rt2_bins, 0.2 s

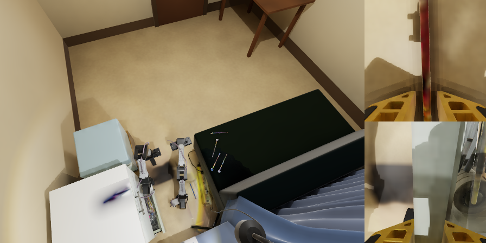R 257 -238 183, -1 3 -100, 1 -100 -3, 19. L 463 -49 -116, 4 -29 -96, -99 -13 0, 18. Camera 609 -64 1914, -43 17 -89, 36 93 0

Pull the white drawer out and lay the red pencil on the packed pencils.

0 128 128 128 128 128 128 255 128 128 128 128 128 128 255
